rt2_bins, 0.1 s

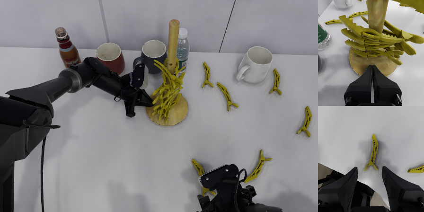R 151 -135 50, 45 21 -87, 42 -91 0, 53. L 431 29 20, 2 -72 -70, -100 -1 -2, 0. Camera 1 4 695, 53 0 -85, 2 -100 2

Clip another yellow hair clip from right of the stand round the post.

0 128 128 128 128 128 128 116 128 128 128 128 128 128 255
